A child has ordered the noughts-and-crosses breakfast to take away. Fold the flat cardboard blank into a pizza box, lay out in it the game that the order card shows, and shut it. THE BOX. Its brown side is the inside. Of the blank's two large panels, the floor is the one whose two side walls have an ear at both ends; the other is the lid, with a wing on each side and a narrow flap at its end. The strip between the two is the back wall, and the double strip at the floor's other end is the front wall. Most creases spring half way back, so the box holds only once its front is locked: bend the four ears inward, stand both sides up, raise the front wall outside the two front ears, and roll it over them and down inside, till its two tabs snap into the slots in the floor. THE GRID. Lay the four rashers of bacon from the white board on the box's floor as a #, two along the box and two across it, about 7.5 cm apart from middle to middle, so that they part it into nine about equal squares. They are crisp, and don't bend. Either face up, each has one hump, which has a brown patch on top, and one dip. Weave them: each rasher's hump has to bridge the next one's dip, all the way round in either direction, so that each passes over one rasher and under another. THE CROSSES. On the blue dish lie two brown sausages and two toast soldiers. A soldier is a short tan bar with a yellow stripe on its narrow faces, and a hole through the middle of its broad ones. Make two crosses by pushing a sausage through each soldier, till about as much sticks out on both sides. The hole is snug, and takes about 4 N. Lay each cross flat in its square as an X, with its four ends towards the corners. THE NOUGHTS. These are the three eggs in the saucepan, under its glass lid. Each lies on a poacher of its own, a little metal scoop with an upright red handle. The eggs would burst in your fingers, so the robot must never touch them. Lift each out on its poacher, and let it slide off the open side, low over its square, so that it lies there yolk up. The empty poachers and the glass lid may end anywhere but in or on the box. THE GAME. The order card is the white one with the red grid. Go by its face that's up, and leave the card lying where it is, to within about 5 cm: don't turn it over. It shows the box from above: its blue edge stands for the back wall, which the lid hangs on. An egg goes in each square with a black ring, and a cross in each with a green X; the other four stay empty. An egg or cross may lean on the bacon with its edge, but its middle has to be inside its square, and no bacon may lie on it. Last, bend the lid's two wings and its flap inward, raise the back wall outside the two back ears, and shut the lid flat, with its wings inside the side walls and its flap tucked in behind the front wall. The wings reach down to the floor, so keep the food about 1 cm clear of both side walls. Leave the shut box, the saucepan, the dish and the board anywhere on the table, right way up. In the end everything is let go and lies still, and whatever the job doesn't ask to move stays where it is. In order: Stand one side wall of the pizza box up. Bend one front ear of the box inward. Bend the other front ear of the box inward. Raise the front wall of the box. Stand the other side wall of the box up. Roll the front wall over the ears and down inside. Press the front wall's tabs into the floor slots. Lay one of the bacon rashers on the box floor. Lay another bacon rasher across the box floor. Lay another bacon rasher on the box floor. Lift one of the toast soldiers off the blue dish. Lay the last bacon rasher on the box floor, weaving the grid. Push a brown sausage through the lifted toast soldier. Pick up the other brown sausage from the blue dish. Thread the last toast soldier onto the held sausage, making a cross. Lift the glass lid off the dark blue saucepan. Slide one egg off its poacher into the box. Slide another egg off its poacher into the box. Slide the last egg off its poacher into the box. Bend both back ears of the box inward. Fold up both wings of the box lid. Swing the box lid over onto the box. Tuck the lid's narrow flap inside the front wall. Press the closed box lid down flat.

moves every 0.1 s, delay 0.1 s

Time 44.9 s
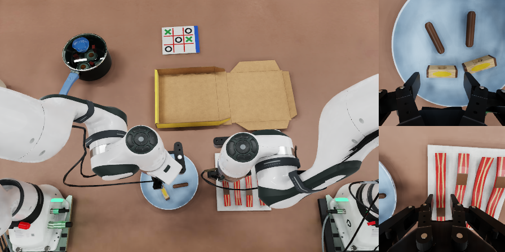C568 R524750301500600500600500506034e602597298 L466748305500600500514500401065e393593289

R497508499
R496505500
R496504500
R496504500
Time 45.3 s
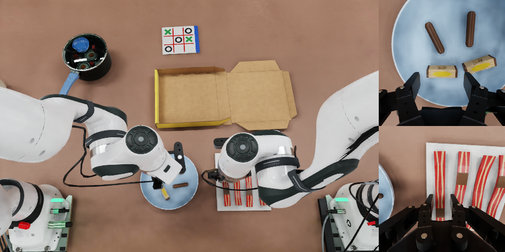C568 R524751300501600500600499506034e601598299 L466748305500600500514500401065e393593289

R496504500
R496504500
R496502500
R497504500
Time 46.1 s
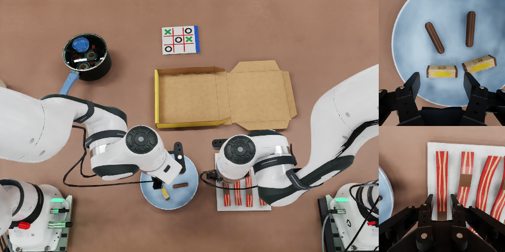C568 R523754300501600500600499506034e599600301 L466748305500600500514500401065e393593289

R500505500
R500502500
hold
hold
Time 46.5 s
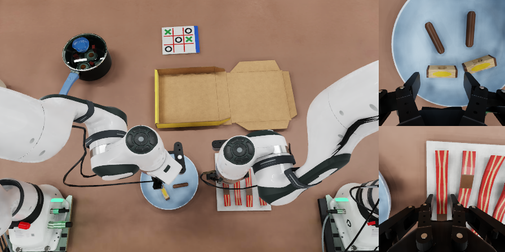C568 R523756300501600500600499506034e598601303 L466748305500600500514500401065e393593289

hold
hold
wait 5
R501498501500500501466
R501498501500500501466
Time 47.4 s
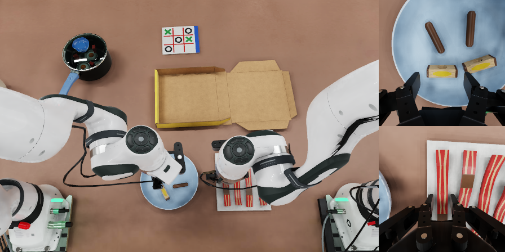C568 R523756300501600500600499506033e598601303 L466748305500600500514500401065e393593289

R501499501500500500467
R503499501500500500481
R503499501500500500481
R503499501500500500481
R503499501
R503499501
R503499501
R502499501
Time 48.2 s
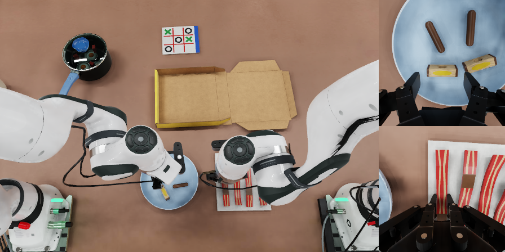C568 R523755300500600500600500506019e598601303 L466748305500600500514500401065e393593289

R501493500
R500488500
R500478499
R501471499
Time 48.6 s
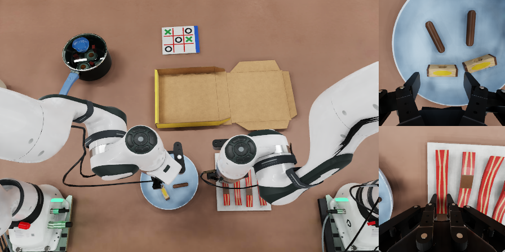C568 R523754301499600500600501505019e599600302 L466748305500600500514500401065e393593289

R496465511
R491462524
R479469546
R466476562
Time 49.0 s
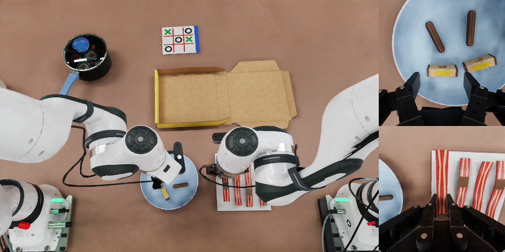C568 R522745305499600501600501505019e604597297 L466748305500600500514500401065e393593289

R456486572
R450495577496499499490
R446504577495499498490
R444511577494499498490
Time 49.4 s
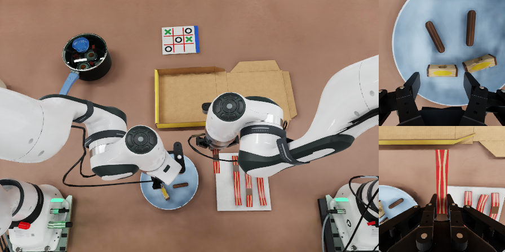C568 R513736327499600505600501504019e605598301 L466748305500600500514500401065e393593289

R443515577494498498490
R442516578494498498490
R443517579495498498490
R443518579496498498490
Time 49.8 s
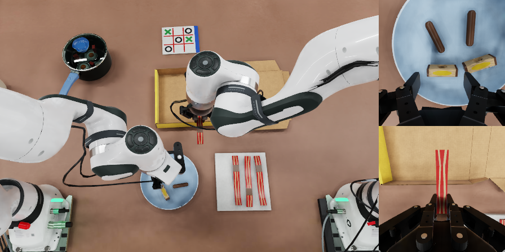C568 R498734354498600503600502503019e597609317 L466748305500600500514500401065e393593289

R446528576497498498490
R448538573497498497490
R461551551497498497490
R472560532498498497490
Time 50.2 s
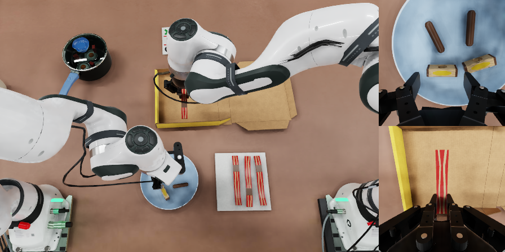C568 R487735374498600502600502502019e590620327 L466748305500600500514500401065e393593289

R484551515498498497490
R491537506499498497490
R494522505500498498490
R496514505500498498490
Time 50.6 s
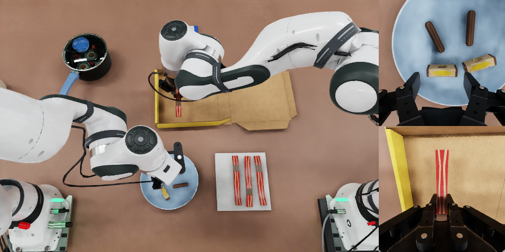C568 R482746378498600500600502502019e584631332 L466748305500600500514500401065e393593289

R497513505500498498490
R498515504500498497490
R499515503500498497490
R498513502
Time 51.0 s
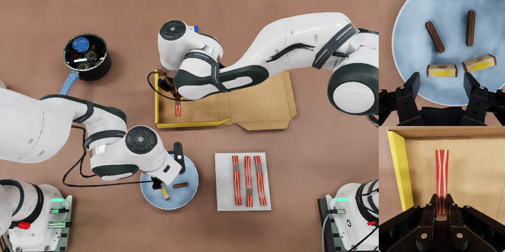C568 R482746379499600500600501503019e583632332 L466748305500600500514500401065e393593289

R498509501
R499504501
hold
R501496500
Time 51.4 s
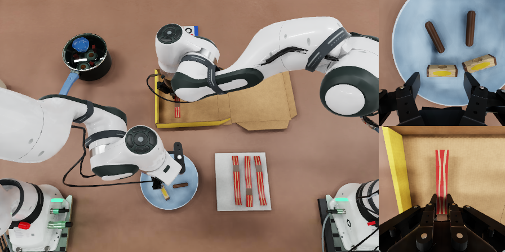C568 R481750379501600500600499504019e581636333 L466748305500600500514500401065e393593289

R501496499
R502497498
R502498498
R502498498
R502498498
R502498498
R502498498
R502498498
R502498498
R502499498
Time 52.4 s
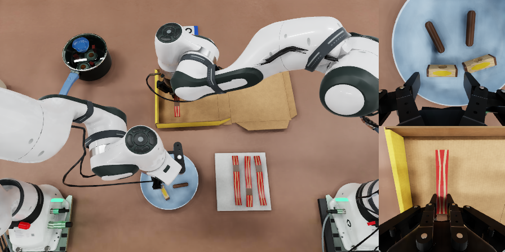C568 R481749380501600500600499504019e581636332 L466748305500600500514500401065e393593289

R502499498
R502500499
hold
hold
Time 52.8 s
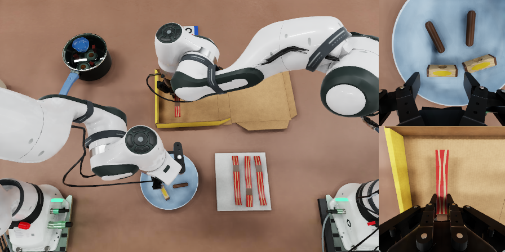C568 R481749379501600500600499504019e581635332 L466748305500600500514500401065e393593289

hold
hold
R499509502 L496491505500498500500
R498518504 L492482510500496500500
R498521504 L484466519500494500500
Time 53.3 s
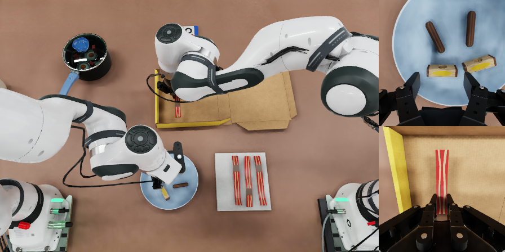C568 R482750379501600500600499504019e581635332 L466747306500600499516499401065e391592287

R496523504 L477453527501492501500
R493522503 L472445532502491501500
R492519503 L470441534502490501500
R491516503 L473450528502492501500
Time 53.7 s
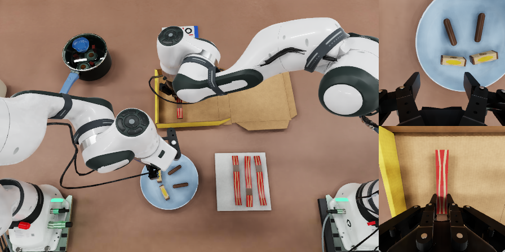C568 R483753379502600499600498504019e581637333 L462736312500600499524499403065e382590282

R491513504 L477460523501494501500
R491510504 L484477514501496501500
R491509504 L489490508
R491508504 L493499505
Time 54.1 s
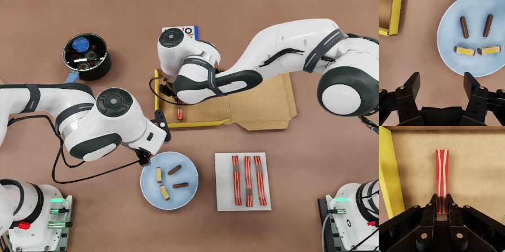C568 R483755379502600499600498504019e581637333 L457723318502600501530500405065e369589274

R491508504 L495502504
R491508504 L496501504
R492508504 L497501504
R493506504 L498500504
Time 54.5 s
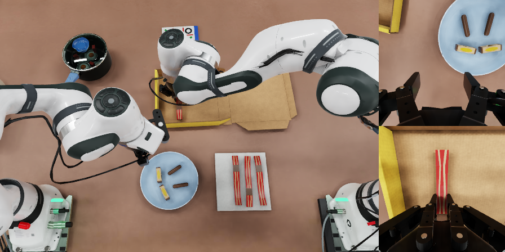C568 R482756379501600500600499504019e580638333 L456724318501600501531500405065e369589273

R494503504 L500500503
R496501503 L501500501
R499499502500500500515 L503499500
R501499500500500500515 L503499500
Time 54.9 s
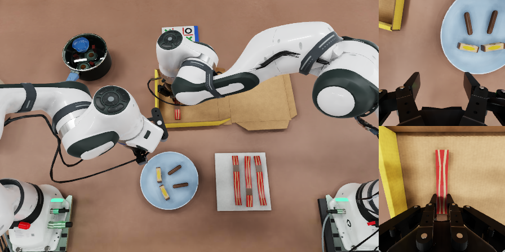C568 R481757380500600500600500504019e579640334 L455724319500600500531500405065e369589273

R502499499500500500515 L503499501
R502499499500500500507 L503500501
R502499499 L502500501
R502499499
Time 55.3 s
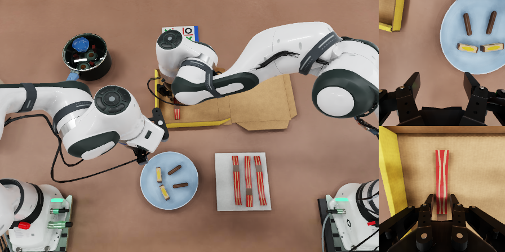C568 R481757380500600500600500504034e579640334 L455724319500600501531500405065e369589273

R502499499
R502499499 L500502500
R502499499 L500502500
R502499499 L500502500
R502499499 L500502500
R502494499 L500502500
R502488499
R502478499
R503469498
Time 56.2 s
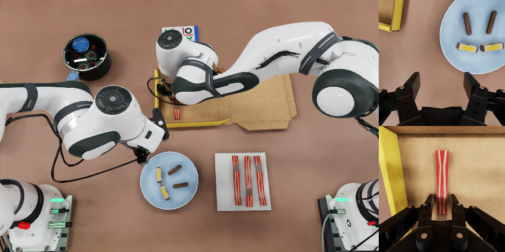C568 R480756381500600501600500504034e580639333 L455724319500600500531500405065e369589273

R510463489499489499500
R518460479498478499500
R529468466498466498500
R538477458498458498500
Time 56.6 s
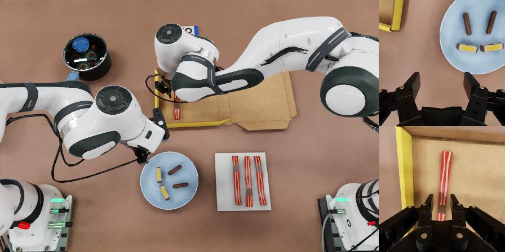C568 R480748379499600501599501516034e582634332 L455724319500600500531500405065e369589273

R544487454499454498500
R545492452500452499500
R546495453500452500500
R545495453500451500500
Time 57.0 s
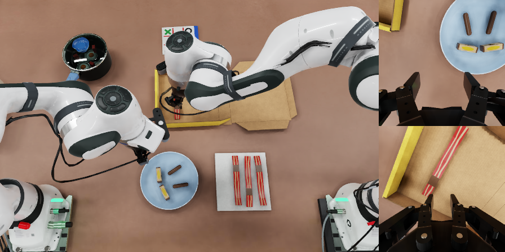C568 R489744366500600500581500558034e590623330 L455724319500600500531500405065e369589273

R545495454500451500500
R544494455501451500500
R543494456501451501500
R542493457501451501500
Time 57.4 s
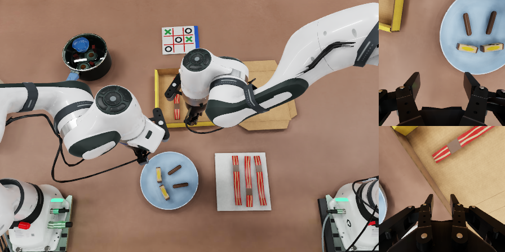C568 R500745352500600499543501590034e598615328 L456724319500600500531500405065e369589273

R542493458501452501500
R542493459502452501500
R541494460502452501500
R541494461503452501500
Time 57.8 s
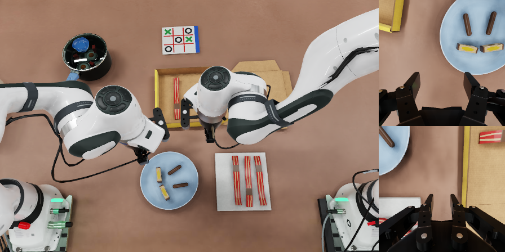C568 R511744338500600498494502600034e606608324 L456724319500600500531500405065e369589273

R541494462503452501500
R540494463503452501500
R540494464503451500500
R539495465504451501500
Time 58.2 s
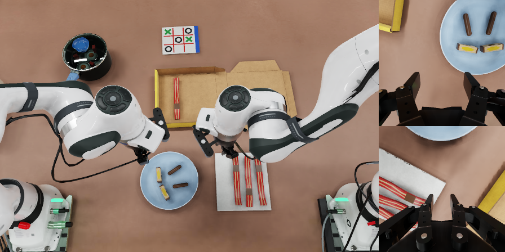C568 R521744324500600497447503585034e613603319 L456724319500600500531500405065e369589273

R538496466504452501500
R538498466504452501500
R538500467504452501500
R536502467503452501500
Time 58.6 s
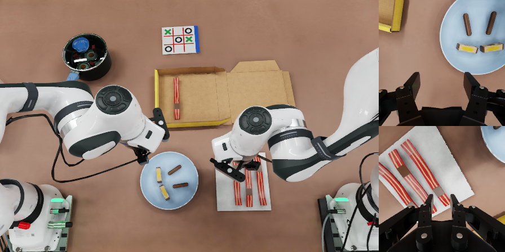C568 R534744308501600498409501542034e620598313 L456724319500600500531500405065e369589273

R529508472502460502500
R521512475500468502500
R509509484499480502500
R501503493499489502500
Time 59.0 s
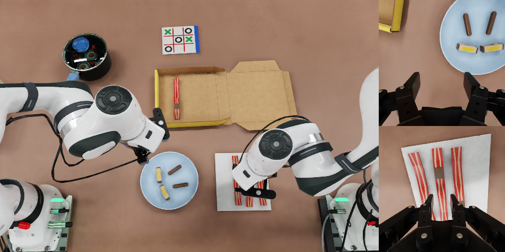C568 R544747300501600500400501508034e624597311 L456724319500600500531500405065e369589273

R494499500500494502500
R492498502500496502500
R492498502500497502500
R492498502
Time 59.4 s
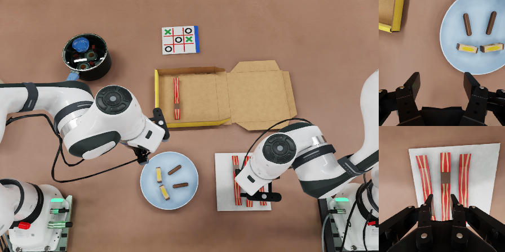C568 R545748299501600500400501504034e624597311 L456724319500600500531500405065e369589273

R493498502
R494498502
R495498502
R496499502
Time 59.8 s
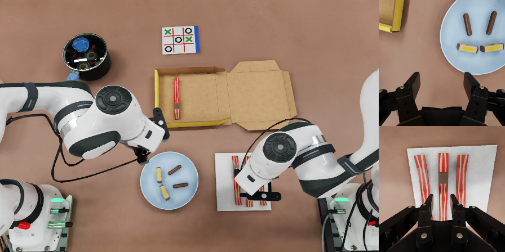C568 R543747299500600500400500503034e623597312 L456724319500600500531500405065e369589273

R498499502
hold
hold
R502500501
